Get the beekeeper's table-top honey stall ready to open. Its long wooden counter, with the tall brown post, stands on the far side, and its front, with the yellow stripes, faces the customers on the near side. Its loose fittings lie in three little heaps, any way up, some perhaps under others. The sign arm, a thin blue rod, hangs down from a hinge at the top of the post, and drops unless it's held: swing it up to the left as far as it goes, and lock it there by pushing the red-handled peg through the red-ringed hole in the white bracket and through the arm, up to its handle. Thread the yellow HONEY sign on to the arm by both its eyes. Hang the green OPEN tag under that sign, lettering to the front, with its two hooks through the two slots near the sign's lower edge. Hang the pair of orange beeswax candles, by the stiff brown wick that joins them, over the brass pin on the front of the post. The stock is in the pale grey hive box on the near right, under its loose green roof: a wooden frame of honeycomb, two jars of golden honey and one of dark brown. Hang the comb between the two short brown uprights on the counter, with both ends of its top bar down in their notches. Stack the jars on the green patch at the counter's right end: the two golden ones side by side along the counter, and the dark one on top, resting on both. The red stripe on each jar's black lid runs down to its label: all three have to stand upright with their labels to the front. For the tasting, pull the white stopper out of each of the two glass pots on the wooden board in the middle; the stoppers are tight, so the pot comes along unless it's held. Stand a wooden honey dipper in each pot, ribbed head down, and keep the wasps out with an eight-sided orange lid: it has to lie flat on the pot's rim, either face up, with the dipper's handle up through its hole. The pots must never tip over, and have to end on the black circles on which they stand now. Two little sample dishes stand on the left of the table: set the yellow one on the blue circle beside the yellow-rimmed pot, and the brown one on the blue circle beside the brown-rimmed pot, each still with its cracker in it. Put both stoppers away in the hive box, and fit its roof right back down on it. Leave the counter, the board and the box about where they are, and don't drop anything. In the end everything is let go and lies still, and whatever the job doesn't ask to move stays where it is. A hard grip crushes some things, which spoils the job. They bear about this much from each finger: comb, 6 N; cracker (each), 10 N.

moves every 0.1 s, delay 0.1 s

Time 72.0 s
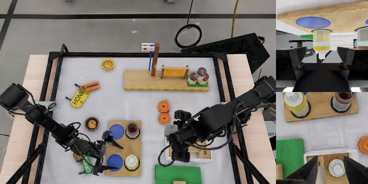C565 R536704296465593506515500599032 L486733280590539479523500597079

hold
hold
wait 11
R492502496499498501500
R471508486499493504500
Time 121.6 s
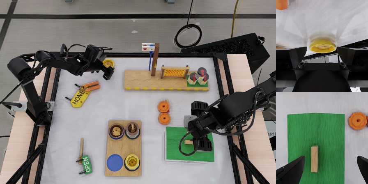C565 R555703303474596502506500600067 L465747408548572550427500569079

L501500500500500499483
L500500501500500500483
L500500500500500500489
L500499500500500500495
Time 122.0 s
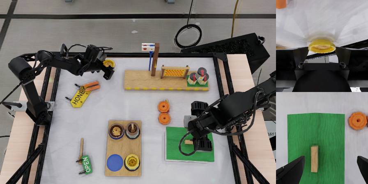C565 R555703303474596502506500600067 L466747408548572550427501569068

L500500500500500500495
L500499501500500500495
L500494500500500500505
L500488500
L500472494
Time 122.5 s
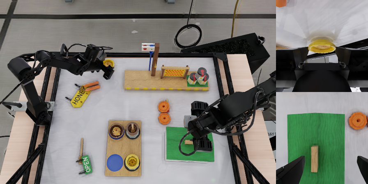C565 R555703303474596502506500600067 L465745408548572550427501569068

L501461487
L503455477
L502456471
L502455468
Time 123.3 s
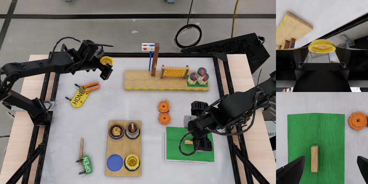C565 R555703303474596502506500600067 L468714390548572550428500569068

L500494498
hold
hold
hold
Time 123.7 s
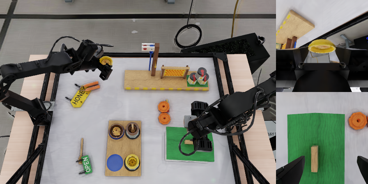C565 R555703303474596502506500600067 L469713388549572550429500570068

hold
L503501496499502500500
L512503484499507500500
L524507467500513500500
L532510449500520500500
L536513433500526500500
L535515419500531501500
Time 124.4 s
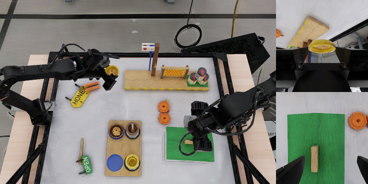C565 R555703303474596502506500600067 L482717366562572533453500588068

L530517406500534501500
L520518398500536500500
L509518394500537500500
L497517395500537500500
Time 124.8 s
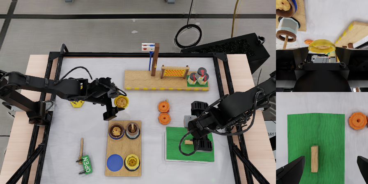C565 R555703303474596502506500600067 L489722330570572503495501600068

L487516400501535500500
L478515409501532500500
L474513422500529500500
L473511438500524500500
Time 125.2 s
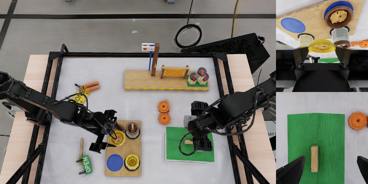C565 R555703303474596502506500600067 L481728293564572472540501592068

L477509455500518500500
L485505473500511500500
L494502490500504500500
L498501498
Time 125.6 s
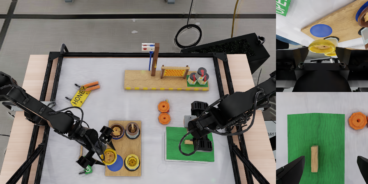C565 R555703303474596502506500600067 L475730281558572461555501583068

hold
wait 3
L503503498
L506507496
L508508494
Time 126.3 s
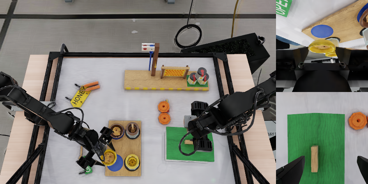C565 R555703303474596502506500600067 L476732280558572461555501583068

L509508494
L509508494501500501500
L509509495
L508509495
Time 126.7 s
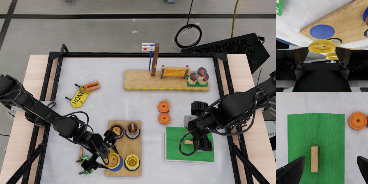C565 R555703303474596502506500600067 L480736278557573462556500583068

L507509495
L504510496
L503510498
L501512500
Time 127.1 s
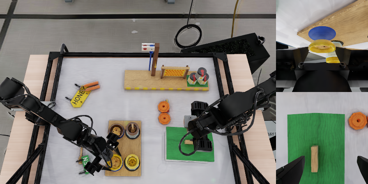C565 R555703303474596502506500600067 L481739276557573462556500583068

L501513500
L500510500
L500507500
L500506500
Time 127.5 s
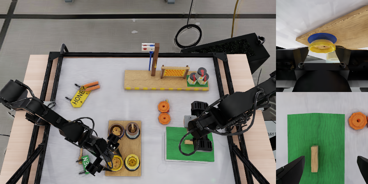C565 R555703303474596502506500600067 L481744276557573462555500583068

L500505500
L500503500
hold
L500500500500500501514
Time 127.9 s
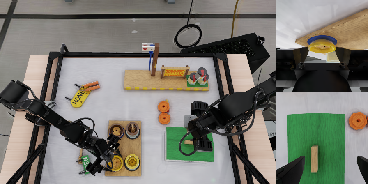C565 R555703303474596502506500600067 L481744276557573462555500583069

L500500500500500501513
L500500500500500500509
hold
hold
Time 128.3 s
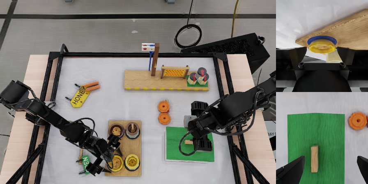C565 R555703303474596502506500600067 L481744276557573462555500583079

hold
hold
L498484504
L496467508
L493457516
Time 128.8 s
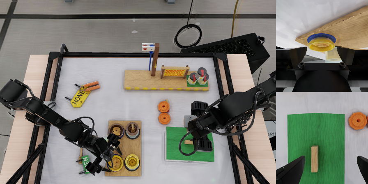C565 R555703303474596502506500600067 L481739278557573462555501584079

L489458524
L492475516500500500475
L497489505500501500475
L500498499500501500484
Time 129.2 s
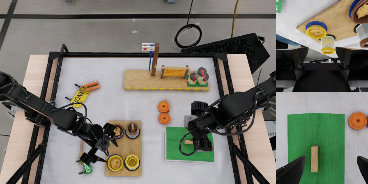C565 R555703303474596502506500600067 L478728284557573462555501583057

hold
hold
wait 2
L501500504500499500500
L504501517501496501500
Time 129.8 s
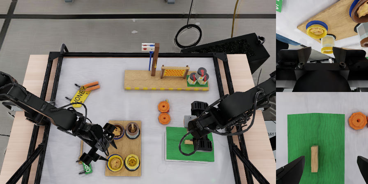C565 R555703303474596502506500600067 L479728285557573462554501584055

L506504533503492502500
L506506549504488503500
L503508562504484505500
L499508572504481506500
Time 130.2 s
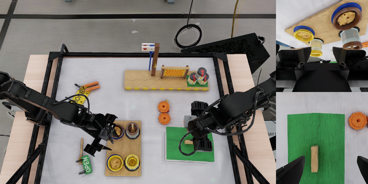C565 R555703303474596502506500600067 L480730306558578476538500592055

L492509578504479507500
L484510582504478508500
L475511581503478508500
L467511577502477509500
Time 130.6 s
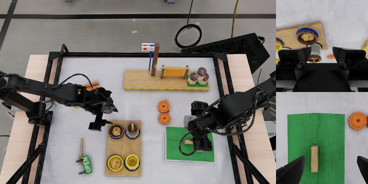C565 R555703303474596502506500600067 L473733338554584497508498600055

L461510570501477509500
L455509562500478509500
L453508553499480508500
L454507543499482508500
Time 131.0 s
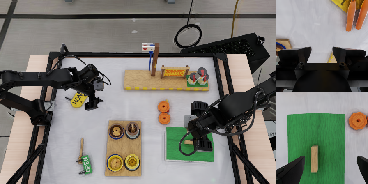C565 R555703303474596502506500600067 L455736362542590511479497598055

L458507533499484507500
L465506523498487505500
L474504515498490503500
L484502509499494502500
